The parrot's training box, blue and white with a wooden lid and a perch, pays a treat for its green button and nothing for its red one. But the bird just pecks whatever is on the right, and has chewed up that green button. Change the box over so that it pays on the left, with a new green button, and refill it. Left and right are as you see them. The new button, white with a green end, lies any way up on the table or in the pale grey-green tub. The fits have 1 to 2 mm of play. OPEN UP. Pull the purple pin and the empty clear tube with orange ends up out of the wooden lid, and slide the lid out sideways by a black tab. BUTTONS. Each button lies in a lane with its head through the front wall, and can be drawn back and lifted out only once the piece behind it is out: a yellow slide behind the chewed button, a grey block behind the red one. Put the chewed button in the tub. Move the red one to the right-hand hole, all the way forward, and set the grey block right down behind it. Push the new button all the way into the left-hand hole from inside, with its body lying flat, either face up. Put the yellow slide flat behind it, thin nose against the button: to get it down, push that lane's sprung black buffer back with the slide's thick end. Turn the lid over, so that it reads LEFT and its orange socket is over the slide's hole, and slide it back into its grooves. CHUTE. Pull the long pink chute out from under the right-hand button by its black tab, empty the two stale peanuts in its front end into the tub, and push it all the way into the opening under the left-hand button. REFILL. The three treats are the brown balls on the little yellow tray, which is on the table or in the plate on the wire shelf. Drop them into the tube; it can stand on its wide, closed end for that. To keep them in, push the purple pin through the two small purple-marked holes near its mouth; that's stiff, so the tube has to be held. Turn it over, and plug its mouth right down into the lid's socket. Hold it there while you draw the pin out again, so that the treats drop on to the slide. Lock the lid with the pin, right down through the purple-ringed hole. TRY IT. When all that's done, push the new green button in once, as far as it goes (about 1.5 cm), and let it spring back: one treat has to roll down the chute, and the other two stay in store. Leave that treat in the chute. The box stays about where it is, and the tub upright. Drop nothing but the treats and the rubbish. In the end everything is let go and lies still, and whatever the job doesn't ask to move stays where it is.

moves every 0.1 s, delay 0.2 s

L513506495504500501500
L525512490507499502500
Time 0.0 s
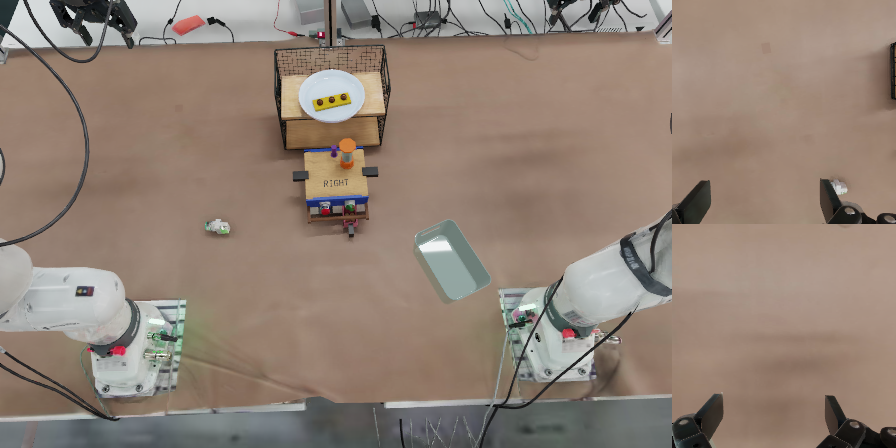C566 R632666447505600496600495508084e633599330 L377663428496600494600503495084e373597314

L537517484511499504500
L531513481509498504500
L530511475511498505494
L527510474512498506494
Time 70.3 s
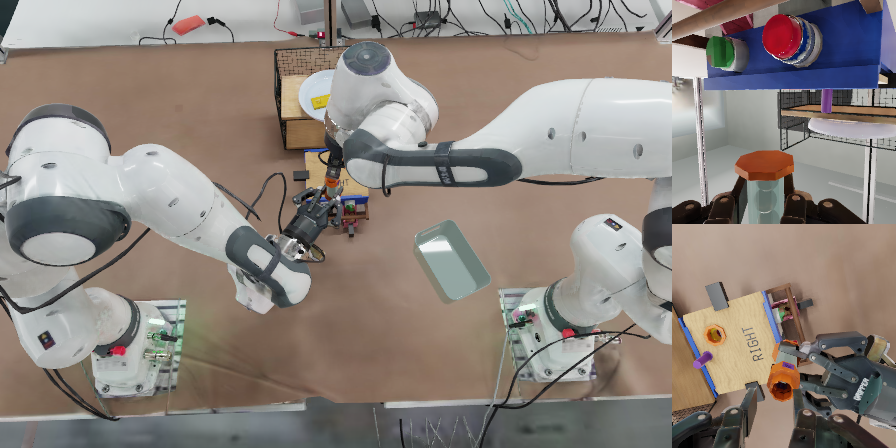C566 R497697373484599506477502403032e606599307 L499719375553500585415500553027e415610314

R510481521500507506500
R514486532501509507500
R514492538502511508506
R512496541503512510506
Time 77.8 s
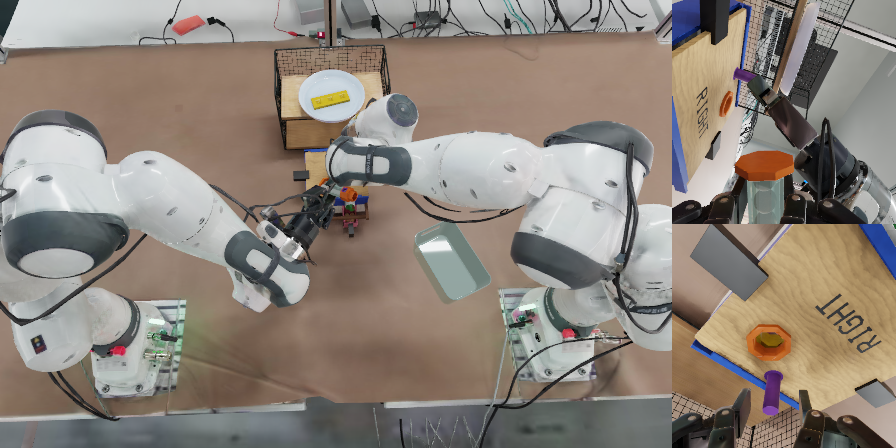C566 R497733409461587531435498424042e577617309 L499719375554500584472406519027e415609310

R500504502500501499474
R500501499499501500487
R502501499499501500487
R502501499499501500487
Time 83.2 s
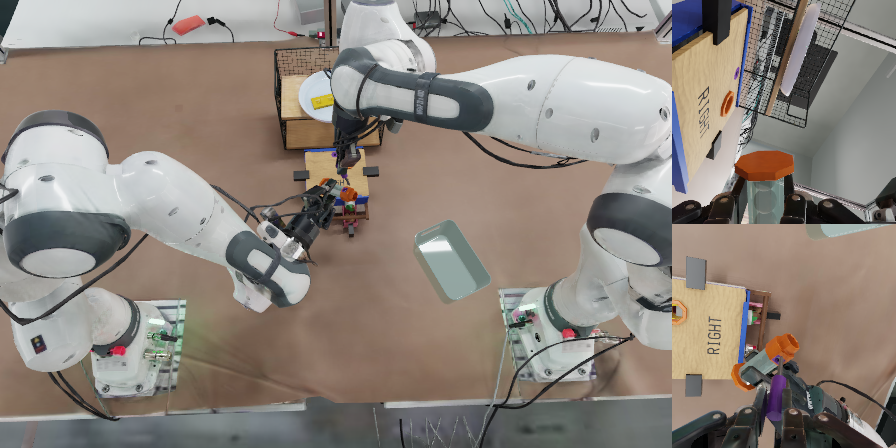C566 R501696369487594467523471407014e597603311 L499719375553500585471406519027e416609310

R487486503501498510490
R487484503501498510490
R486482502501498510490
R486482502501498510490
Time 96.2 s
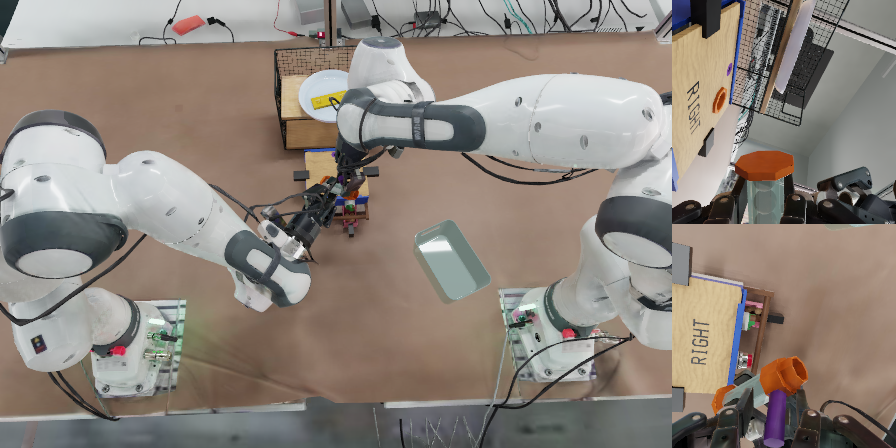C566 R502711366483594469528475408038e598603311 L499717375553499585470406518027e415609310

R498494501 L501504501
R498495501 L501503502
R501481505 L501502502
R505469508 L501502502
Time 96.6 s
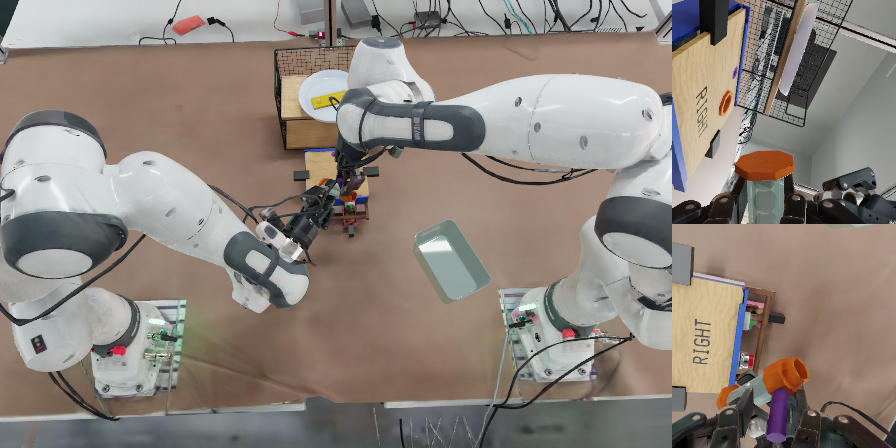C566 R502710366483594470528475407038e598603310 L499718374554500584471406518027e415609310

R508464508 L501502502
R513457508 L501502501
R516453508 L501502501
R516457506 L501502500
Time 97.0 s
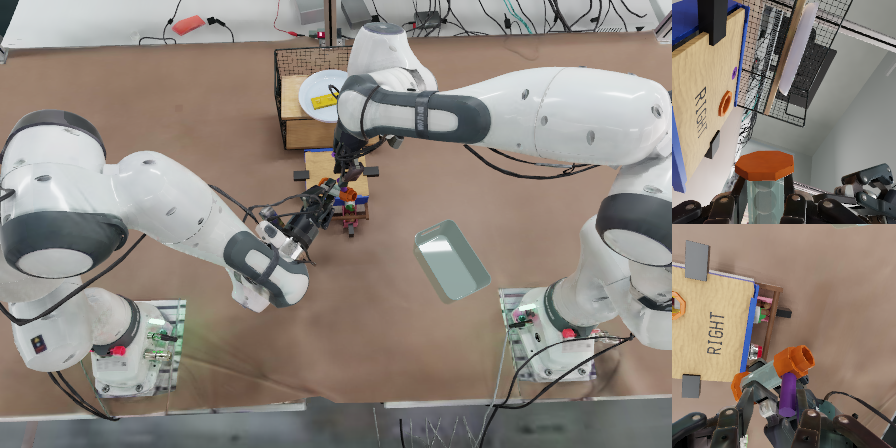C566 R501704370481594471528477407038e599602311 L499718375554500584471406518027e415609310

R514469502502480505500 L502501500
R512483498507460511500
R511493496511444515500 L502500501
R511498496513437517500 L502499501
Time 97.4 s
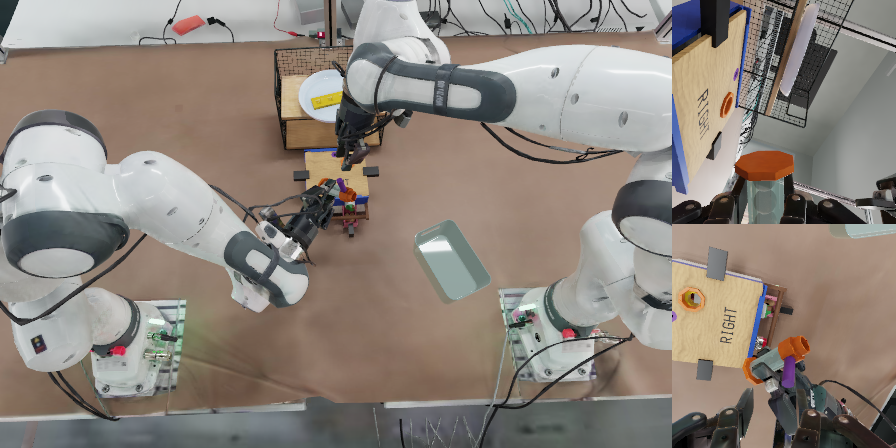C566 R502693373480593470538479410038e604601313 L498719374554500584472406518027e415609310

R510499495513435518500 L502499501
R510499495513434519500 L502499501
R509497495513434519500
R508496494512434520500
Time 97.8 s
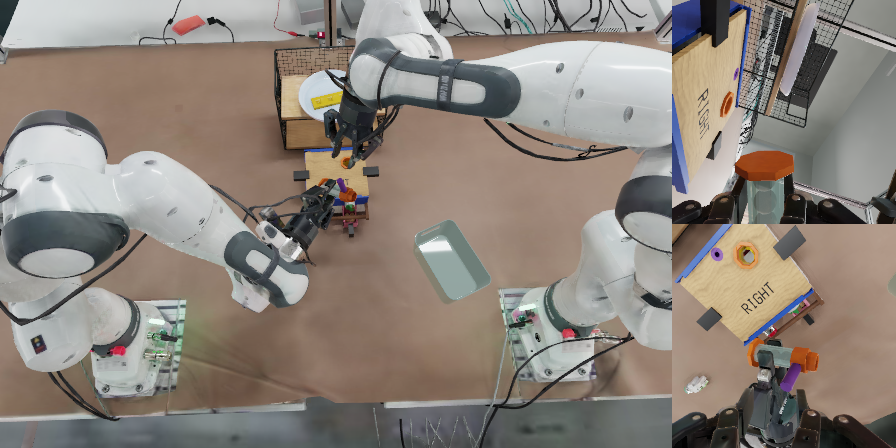C566 R503693373481594470586502449038e604600314 L499719374554500584472406518027e416609310

R507495493512434520500
R506494493511434520500
R505493494511434520500
R504493494511434521500e507499509
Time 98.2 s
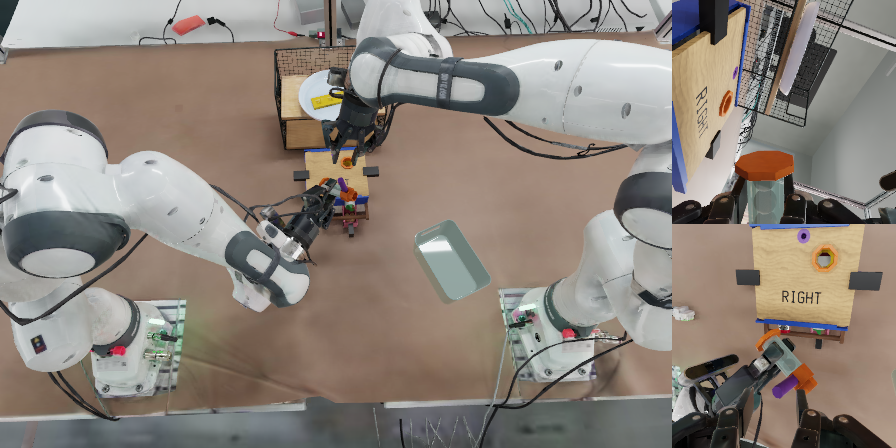C566 R504694373482594471596524517038e604601315 L499719375554500584472406518027e416609310

R504493495511434521500e506499509
R504494495511434520500
R513504504511450512506
R520515513511466504506
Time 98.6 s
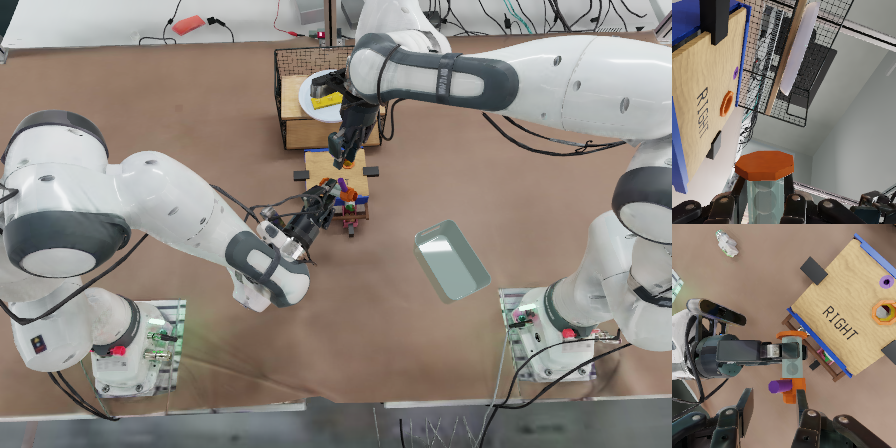C566 R504694373481594470555535575038e604601316 L499719375554500584472406518027e416609310

R525524519512478499505
R527532523512484496506
R527538525513486495505
R527540525512487494506
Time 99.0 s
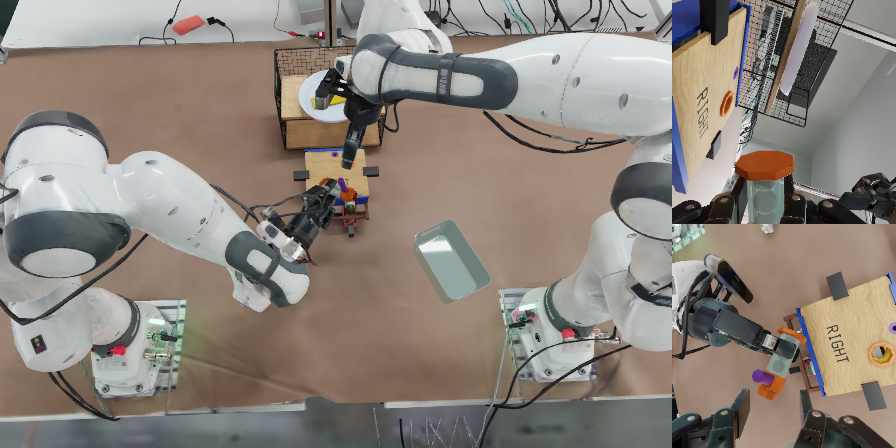C566 R507696377484595474522529593043e604601317 L499719375554500584472406518027e416609310

R527540526512486494500
R528540527512486493500
R528538527512487493500
R528539527512487493500
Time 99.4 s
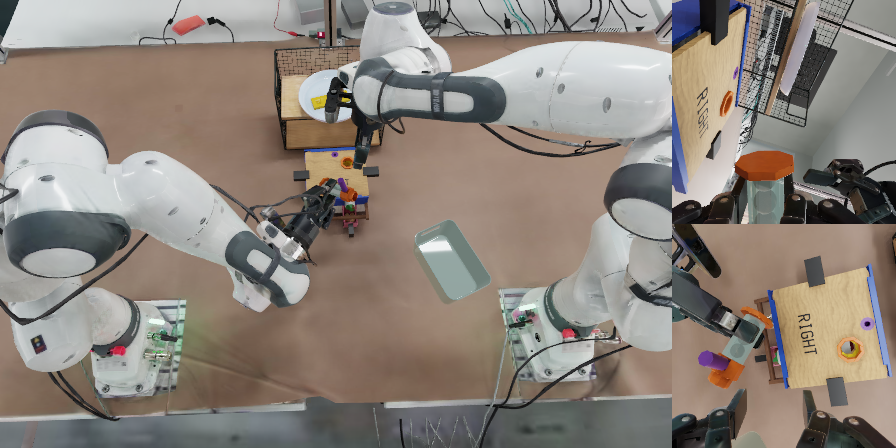C566 R514707384490598484511517598049e603602318 L499719375554500584472406518027e416609310

R527540527512486493500
R526539525511487493500
R522543519507490494500
R517547514504494496500
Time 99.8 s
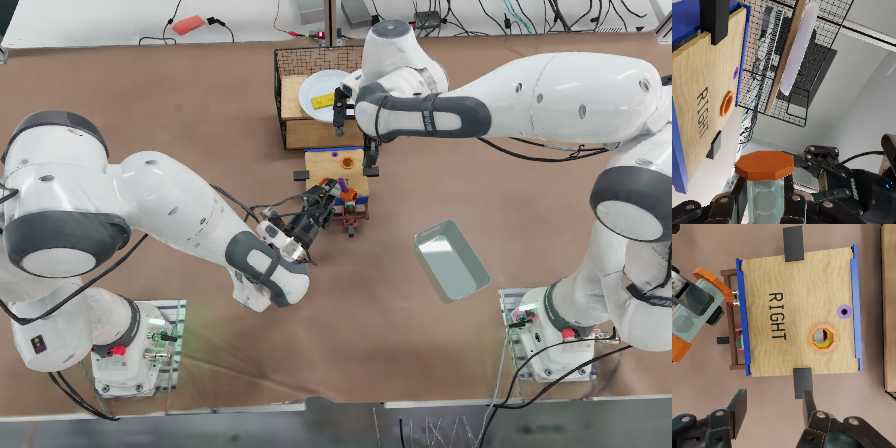C566 R519717392496600495500505600049e599603318 L499719375554500584472406518027e416609310

R513542510502496497500
R508530505501497498500e491507509 L499500500486500480490
R504518502e497504508 L499500500473500461490
R502508500 L499500500462499445490
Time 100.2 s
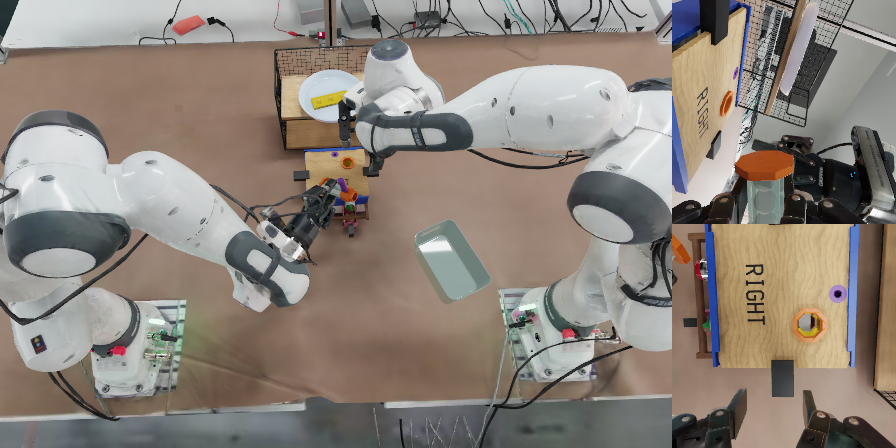C566 R524728396500600500495500600049e595606319 L499719375554500584470406519027e416609310

R503502500 L499501500457499438490
R503500500 L499502500455499435490
R503500499 L498503502454499434490
R503500499 L498503502453499433490
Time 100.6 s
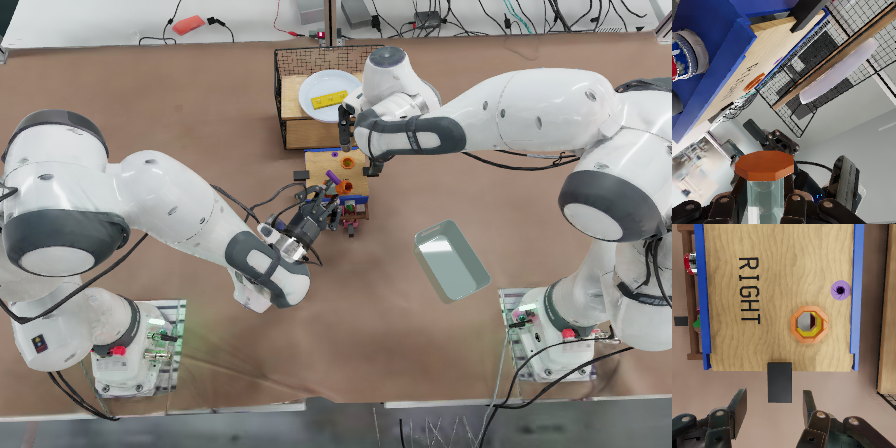C566 R524732396500600500495500600049e593607320 L499718374554500584431444545027e415609311

R503499500 L498503502454499435490
R503498499 L498503502466499452490
R502498498 L499502502466499452490
R501498498 L499502501463499447490
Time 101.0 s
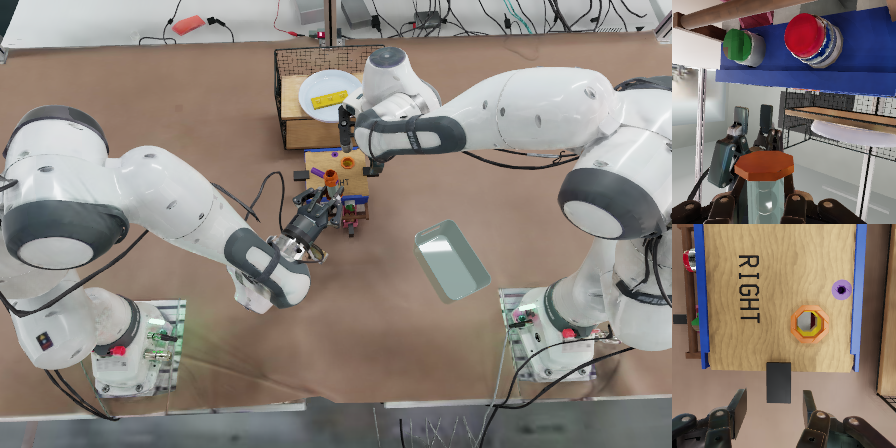C566 R524732397500600500493500600049e593607320 L499718374554500584418518554027e415609313

R501499497 L499502501457499439490
R502500498 L499502501455499436490
R502501498 L498503501454499435490
R502501498 L498503501454499434490
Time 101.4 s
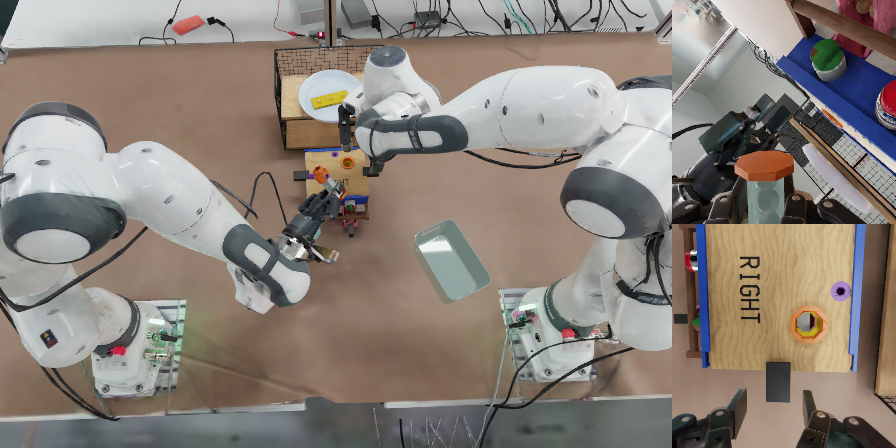C566 R524731397500600500493500600049e594607321 L499718374554500584444575536027e414609315

L498503501454499433490
L498502500455500435490
L499502499467500452490
L499502499467501452490
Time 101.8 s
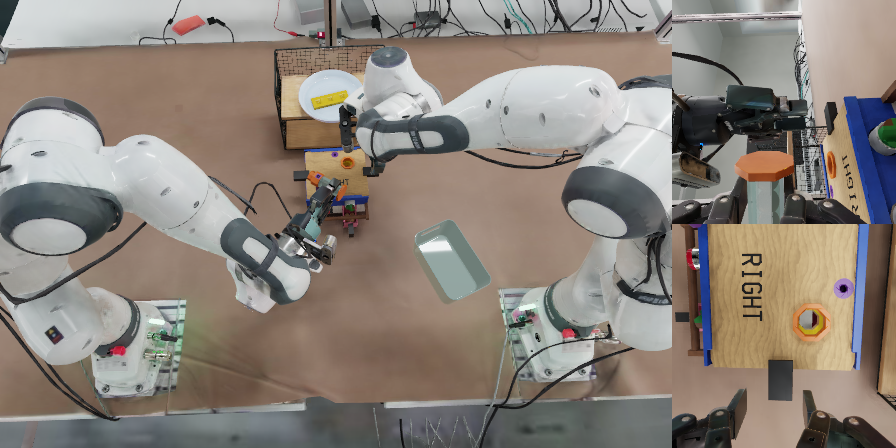C566 R525732396500600500493500600049e594607321 L499718375553500585506600496027e412609317

L498501498463501447490
L498502498458501439490
L497502498456501435490
L489499487460498453490
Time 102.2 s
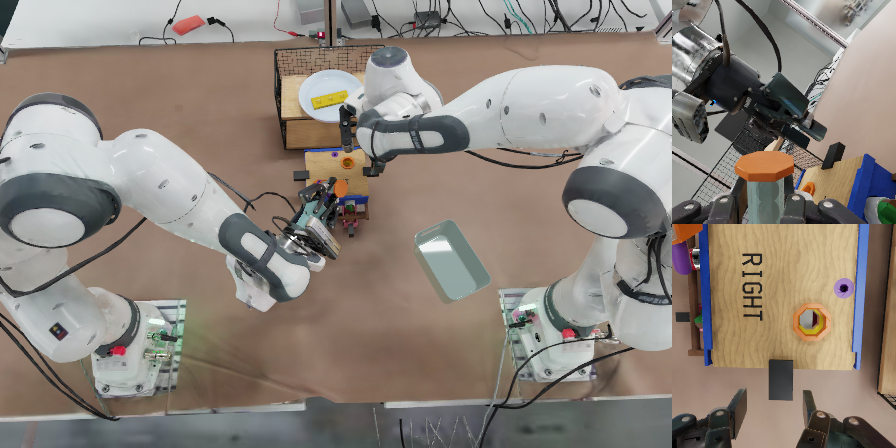C566 R525732396500600500493500600049e594607321 L500718375553500585556575465027e411609319

L481497475465498473490
L475493465468497488490
L467483462471496495490
L460474464473495497490
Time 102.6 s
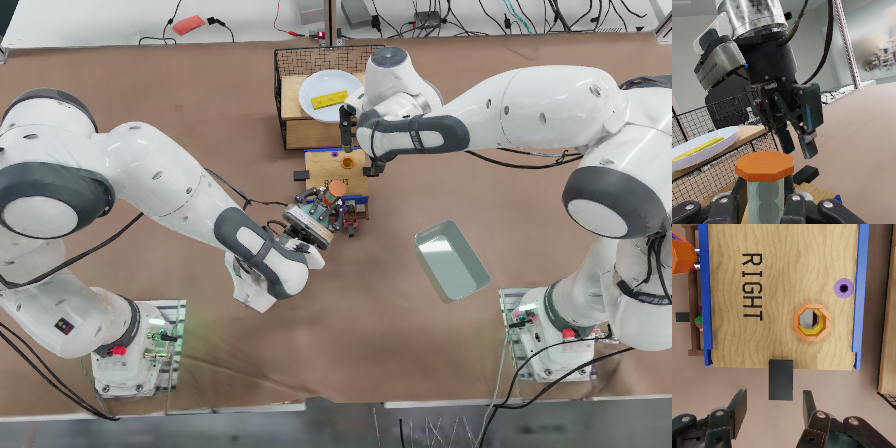C566 R525732396500600500493500600049e594607321 L500721372553509584580527447027e407608320

L453471467475494498490
L445474475475493499490
L440478482476491499490
L451483491484492498490
